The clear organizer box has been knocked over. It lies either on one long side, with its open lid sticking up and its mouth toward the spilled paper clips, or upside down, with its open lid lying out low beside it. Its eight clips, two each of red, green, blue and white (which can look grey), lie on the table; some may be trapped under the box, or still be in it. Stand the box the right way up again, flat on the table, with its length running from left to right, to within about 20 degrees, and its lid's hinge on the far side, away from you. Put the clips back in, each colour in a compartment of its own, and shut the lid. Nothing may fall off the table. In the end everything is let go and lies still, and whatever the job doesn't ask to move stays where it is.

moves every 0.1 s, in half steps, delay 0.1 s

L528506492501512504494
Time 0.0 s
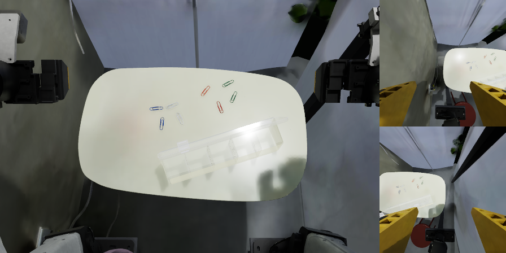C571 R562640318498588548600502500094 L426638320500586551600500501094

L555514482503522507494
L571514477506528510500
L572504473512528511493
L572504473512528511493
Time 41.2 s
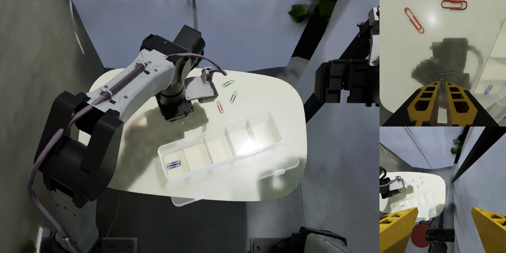C571 R562640318498588548600502500094 L487703327504600497534496406007

L535434420505500505494
L527454428505498505494
L513466445505496505494
L509470453505494503494
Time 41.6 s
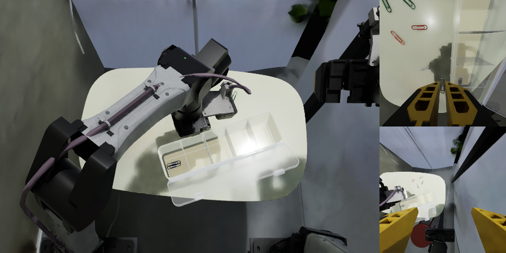C571 R562640318498588548600502500094 L493697317503600497532496405007

L506474454503496505494
L507476452503498505494
L506478456
L502478464505496503494
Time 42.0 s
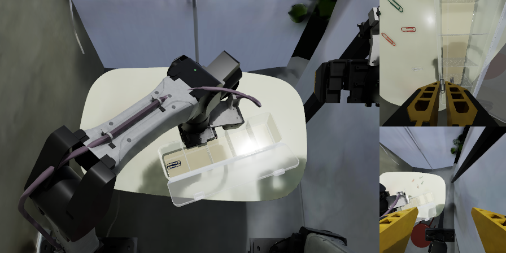C571 R562640318498588548600502500094 L496696311501600497532497405007

L501478469505496503494
L498478471
L498478471
L497478470
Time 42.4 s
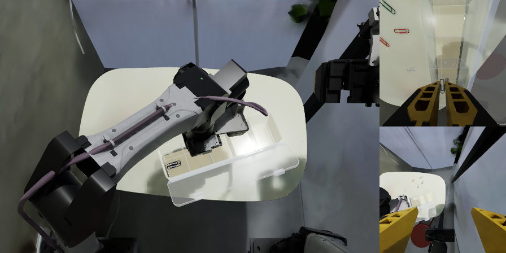C571 R562640318498588548600502500094 L498695308501600497532497405007

L496478472504500501494
L493478478
L491478484
L491480486
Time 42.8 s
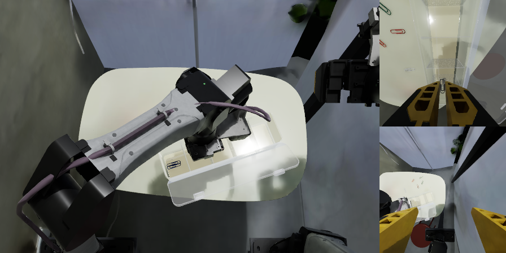C571 R562640318498588548600502500094 L499695306501600497532497405007

L491480486
L491480486
L494482490
L497492497
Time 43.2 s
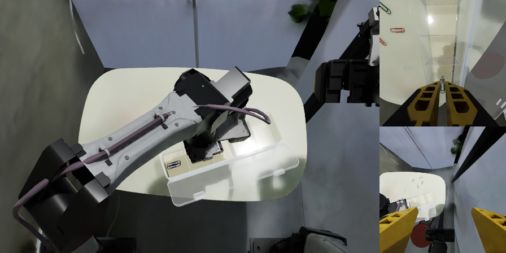C571 R562640318498588548600502500094 L498693305502600498532498405007

L496500499
L496502499
hold
hold
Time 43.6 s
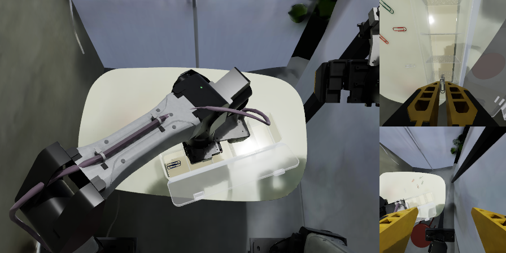C571 R562640318498588548600502500094 L498692305501600499532499405007

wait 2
L500530500
L498560500
L498560501
L498562500
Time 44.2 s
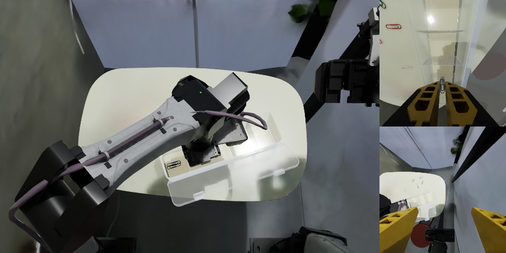C571 R562640318498588548600502500094 L497697304501600499532499405007

L501568502
L500558500497498503514
L498544500495498505506
L502526500
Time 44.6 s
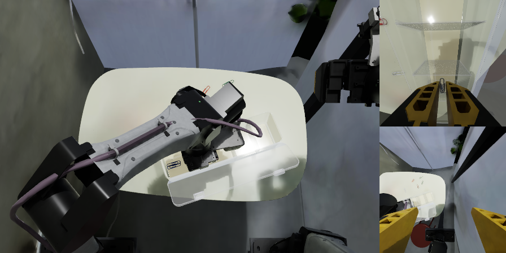C571 R562640318498588548600502500094 L496705304501600499533499405016

L504518501
L504492499
L505468497
L508438500
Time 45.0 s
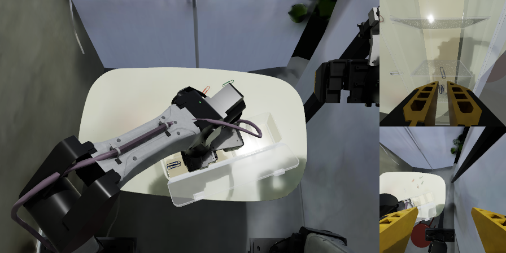C571 R562640318498588548600502500094 L496705303499600498533498406013

L520412513505500495500
L520428529508484492500
L515452542511468488500
L504478546508454492500
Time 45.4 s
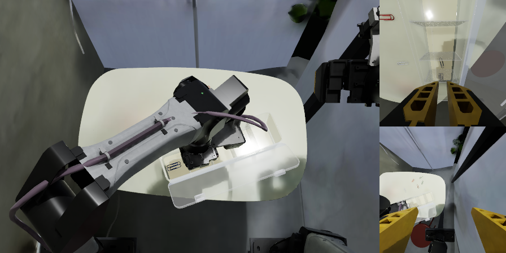C571 R562640318498588548600502500094 L496695302498600497535498406013

L495484550507446496500
L494484554507444496500
L494488554505442495500
L490494553505442497504
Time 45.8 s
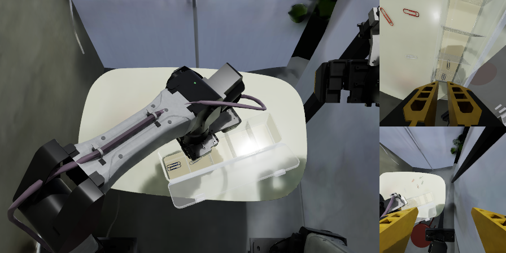C571 R562640318498588548600502500094 L494693308500600500557500418013

L490498553502442499500
L490504551502442500500
L490508551502440500500
L491510549502440500500
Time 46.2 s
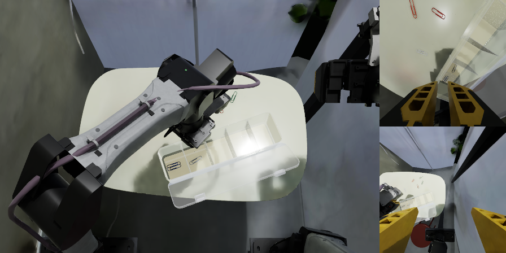C571 R562640318498588548600502500094 L492692313501600501577500436016

L491512549502440499500
L491516549502440499505
L491518549502440499505
L495522550504440499500
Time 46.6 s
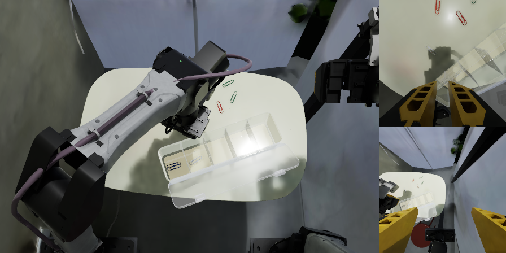C571 R562640318498588548600502500094 L489694317500600501592500460019

L495524550504440499500
L495528548504440499500
L493530548506440499500
L494534544506440499500
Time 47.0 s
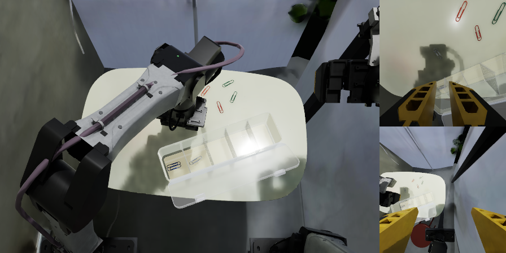C571 R562640318498588548600502500094 L488697322500600503600500491020

L491538539504440501500
L489534528500454502500
L486538525500458502505
L488538526500460502505
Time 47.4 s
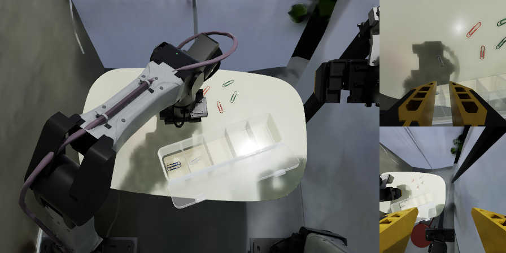C571 R562640318498588548600502500094 L488699325500600505599499512021

L486540524499462504500
L486538517497470505500
L486536517497474503500
L486536517497472503500
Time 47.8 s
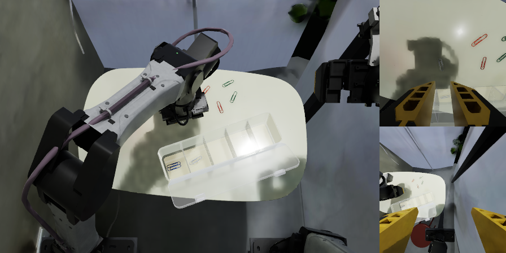C571 R562640318498588548600502500094 L488702326500600505596499527024

L483538519497470503500
L484542517497470503500
L484536515497476503500
L485532513497484503500
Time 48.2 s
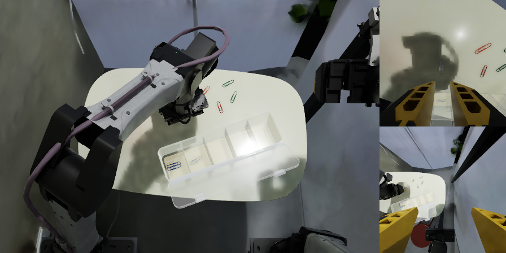C571 R562640318498588548600502500094 L487704328500600506592498539024

L487526511499490504500
L487526511499492504500
L488524509497494505500
L490522510497494503500
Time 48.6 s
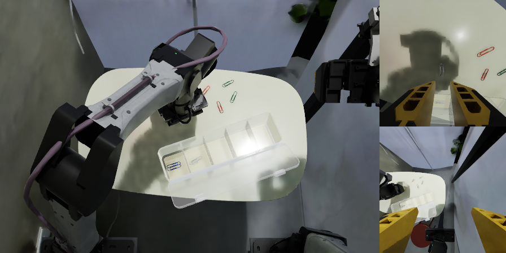C571 R562640318498588548600502500094 L487705328499600506591498542024

L491518510
L496508509
L499502506
hold
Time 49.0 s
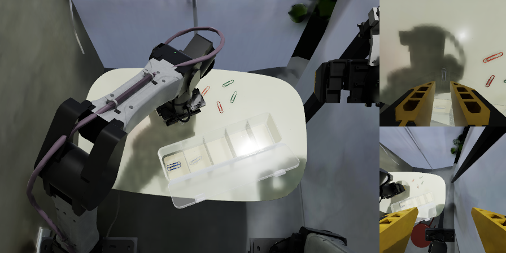C571 R562640318498588548600502500094 L485707329498600504590500544024

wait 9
L502518499
L505536497500502500500
L498546489
L491550477493502504500
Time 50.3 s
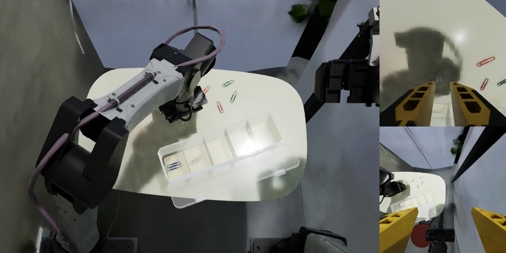C571 R562640318498588548600502500094 L487709331500600508590497544024

L491538475493502504500
L493526478495502505500
L494516480495502505500
L494514480495502505500
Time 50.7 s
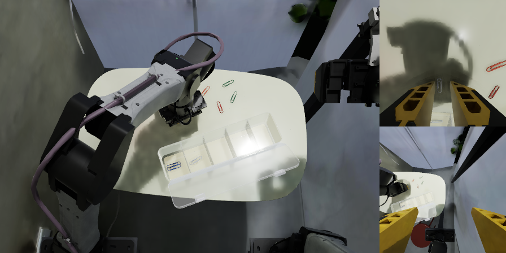C571 R562640318498588548600502500094 L486713331499600507590498544024

L494514480495502505500
L494514480495502505500
L494514480495502505500
L492514482495502505500
L492514482495502503475
L492514482495502503475
L494514482493502503493
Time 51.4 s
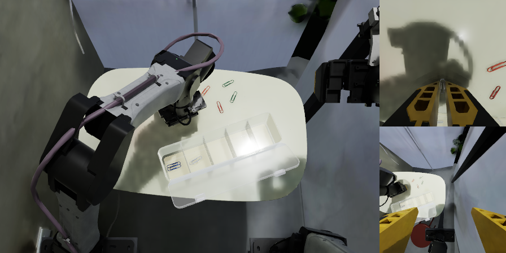C571 R562640318498588548600502500094 L486714331499600508590498544007

L493514484493502503494
L493514484493502503494
L493514484493502503494
L493492484493500503494
L493472484493502503494
L498462481493518503494
L510452490499534498494
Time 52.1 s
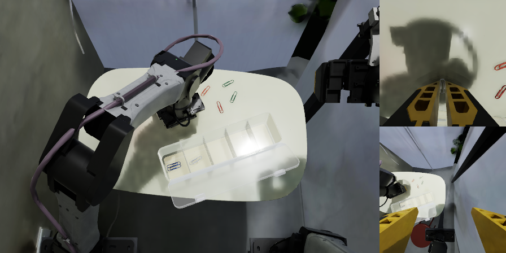C571 R562640318498588548600502500094 L484713328496600504590502544007

L521442497503548495494
L527432500508556492494
L532422505511558488494
L533414508511560486494
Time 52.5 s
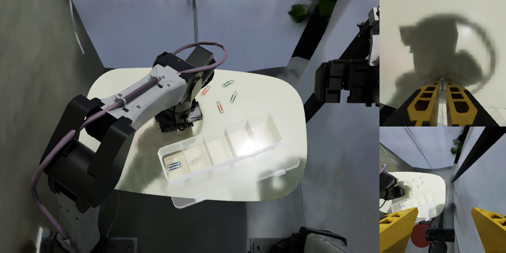C571 R562640318498588548600502500094 L483712324493600498596508526007

L533414508511562486494
L536416506510562484494
L534420504510562484494
L534420502510562484494
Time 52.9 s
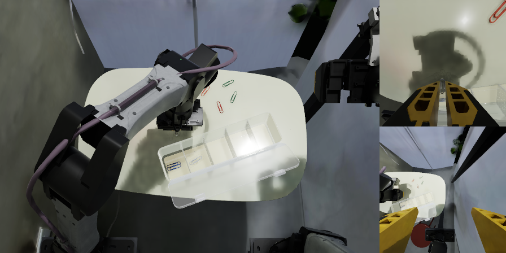C571 R562640318498588548600502500094 L485707322493600498600507498007

L535422498510562484494
L538424494508562483494
L539428492508562483494
L539430491508562483494
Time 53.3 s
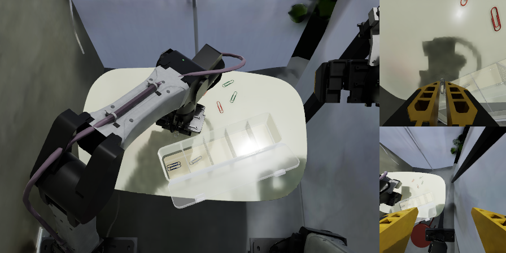C571 R562640318498588548600502500094 L486702319493600498594506467007

L538434488508562483494
L538436486508562483494
L539440482506562483494
L538444478506560483494
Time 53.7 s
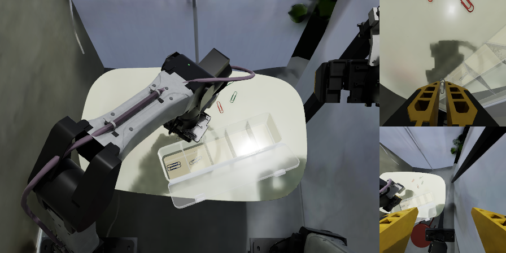C571 R562640318498588548600502500094 L489699315493600498581505442007

L537448474504560482494
L534452469504560484494
L526458475501546486494
L522464474501542488494
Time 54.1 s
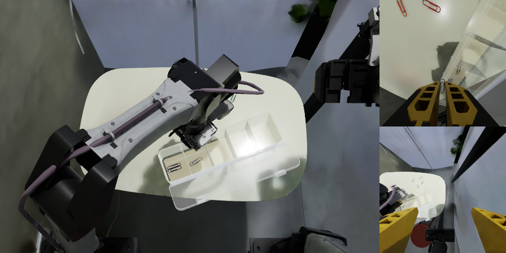C571 R562640318498588548600502500094 L493697312495600500563503423007

L520466476501538488494
L523464472501538488494
L519464480501530488494
L519464482501528488494
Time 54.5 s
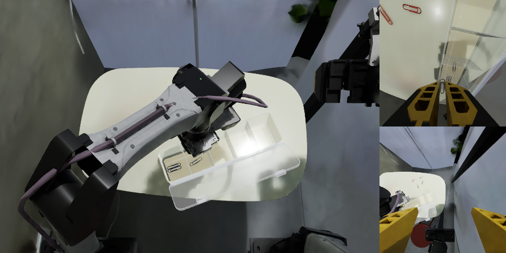C571 R562640318498588548600502500094 L494697309495600499552502414007

L519464480501528488494
L520464476501530488494
L520464474501532486494
L517464481501524486494
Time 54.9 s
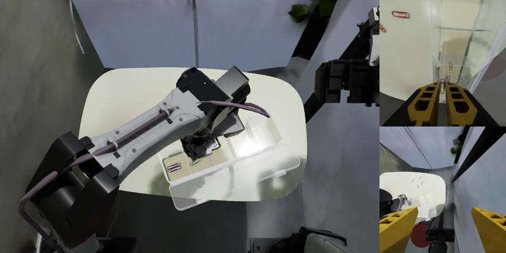C571 R562640318498588548600502500094 L495697307494600498540501408007

L515466487501516486494
L514466491501510486494
L514466491501508486494
L514466491501506486494
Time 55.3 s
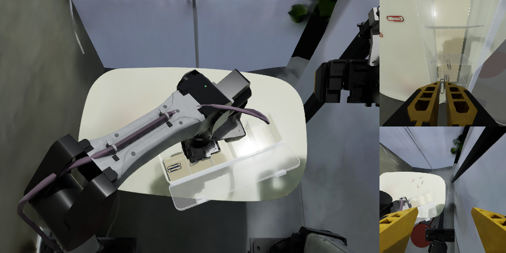C571 R562640318498588548600502500094 L495697306494600498535500407007

L514466491503506486494
L512472493502504490494
L509484496501504494494
L506494499
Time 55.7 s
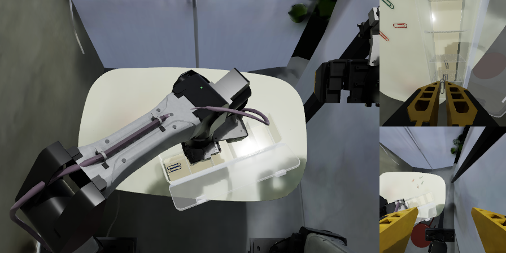C571 R562640318498588548600502500094 L497693305499600499533500406007

L503496503
L503496503
L503496503
L503496505
L503496505
L503496505
L503496505
L501498502
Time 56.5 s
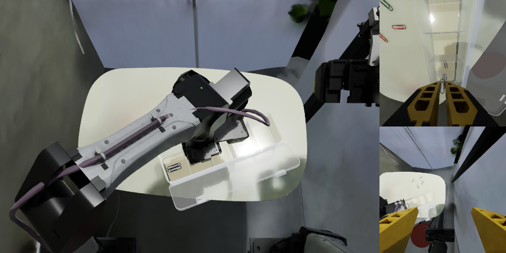C571 R562640318498588548600502500094 L497693305500600499532499405007

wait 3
L501504494500496500494
L501510488500494500494
L499540487500494500494
L496570489500494502494
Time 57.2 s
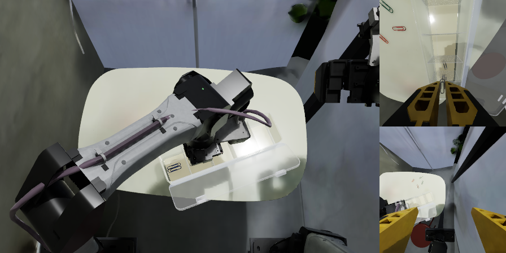C571 R562640318498588548600502500094 L498693304501600500532500405007

L489588487495494505494
L485592484492494506494
L483576486492496508514
L481562483490496510506
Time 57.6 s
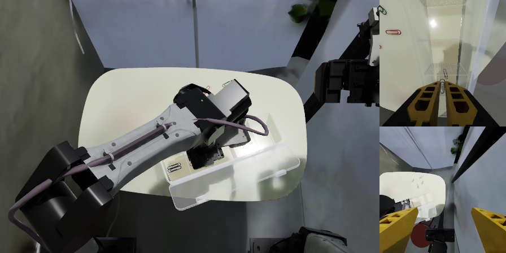C571 R562640318498588548600502500094 L499701305504600503533501406008

L483542484492496508500
L487532485492496508500
L488506483492496508500
L488480483492496508500
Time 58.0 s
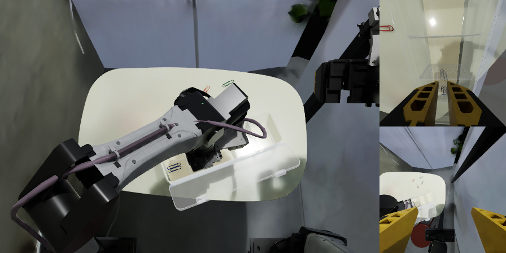C571 R562640318498588548600502500094 L499703304502600501534501406013

L493450488495496505500
L506428501
L507444504503496497500
L539470507510494484500
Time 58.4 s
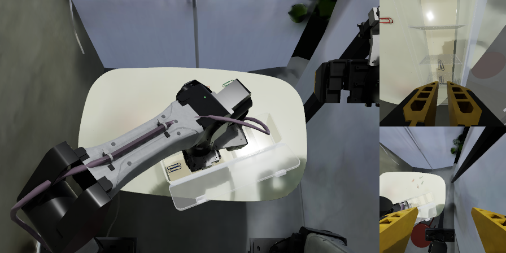C571 R562640318498588548600502500094 L497696302499600498534499406013

L563492502514492476500
L562500500511492478500
L563500494508488475500
L568500497509486471500
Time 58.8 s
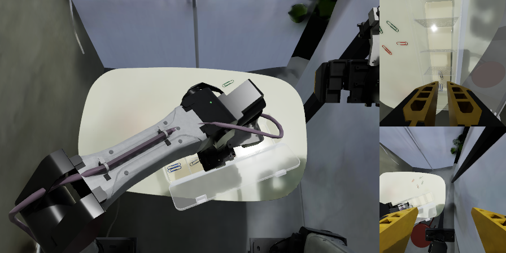C571 R562640318498588548600502500094 L508692304512599507535503406013

L555504494507488477500
L552508487505488479500
L558512491505488477500
L549512491504488481500
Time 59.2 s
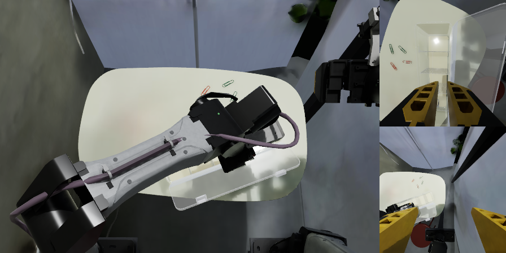C571 R562640318498588548600502500094 L520690305526595515538504408013

L549516491504488481495
L557520495507486477495
L545522494506488483500
L545528494504486484500
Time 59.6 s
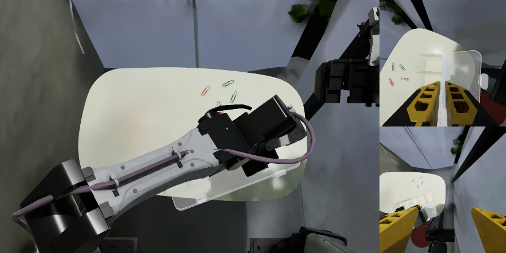C571 R562640318498588548600502500094 L534687304544587523541503409007

L551532501508484483500
L543536502505486487500
L541552499504486491500
L548556505507484487500
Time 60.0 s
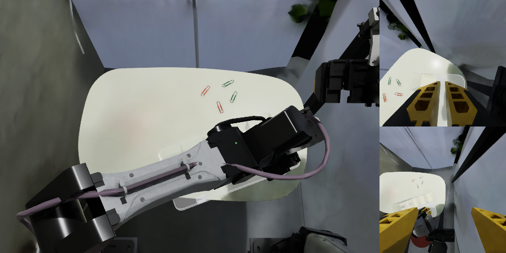C571 R562640318498588548600502500094 L544684304556577530544503410007

L540554503504486491500
R482522506496496499492 L524566501503486495500
R462546514490494498492 L519572506506484493500
R451564515486494497495 L521576505506486491500
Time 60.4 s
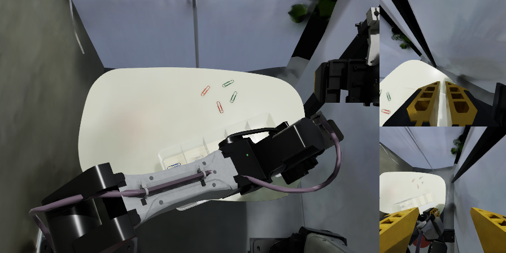C571 R559643319497588547600502503087 L556683305567564538548502412007

R453568516484496496490 L506596501506486491500
R455570516484498496491 L492608500506486491500
R457572517484500496500 L479620501506486493500
R457574517482500496491 L473628500506486493493
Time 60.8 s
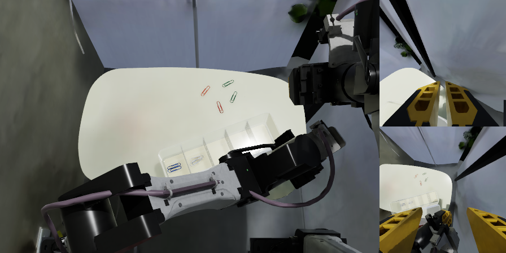C571 R550653322495591541600501510078 L560689305574550544551500414007

R455576516482500496491 L467632499506486493493
R457574519485498494495 L462636497503486495500
R455574516483498494490 L462612497499488504500
R455574516483498494490 L466586498495490511500
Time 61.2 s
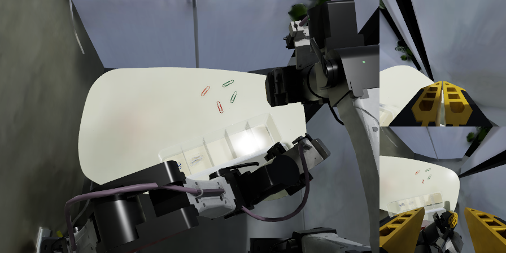C571 R542662325495594534599500513067 L560699304578538549554499416000

R455574516485498494495 L469564499495492513500
R454576514485498494491 L469564501493492513500
R454576514483496494491 L469564499493494513500
R456574514483496494495 L469564499493494513500
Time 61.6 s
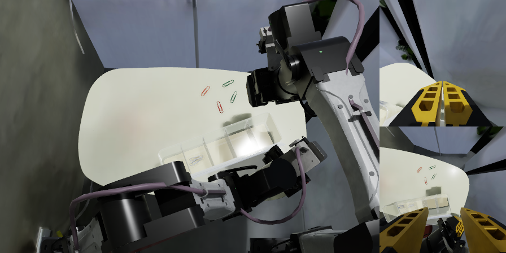C571 R534673328495596527598500518054 L560700304578537551555499416000

R456576514483496494491 L471562500493494515500
R456576514485496494491 L473560500493494515500
R456576512485496494495 L476546507493494511500
R456576512485496494491 L476546505493494511500
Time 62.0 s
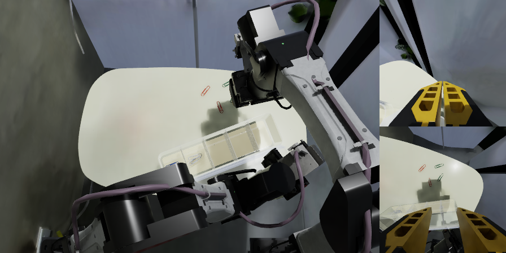C571 R526685331496598519597500523043 L559702303578538551555499416000

R456576512485496494491 L476546505493496511500
R458568515489496495495 L476546505493496511500
R470544516495496497500 L476546505493496511500
R473530518496498499491 L476546505493496511500
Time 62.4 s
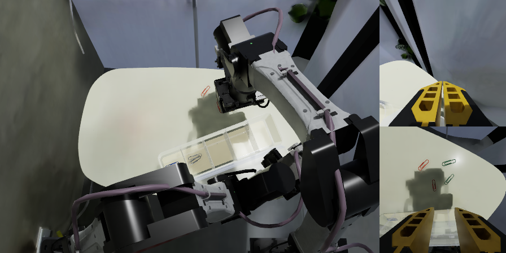C571 R519697332499600509596499527035 L559702303578538551555499417000

R473524520498498500491 L478546505493496511500
R471528520498498500495 L478546505493496511500
R474528515496498499500 L478546505493496511500
R478522513 L478546505493496511500
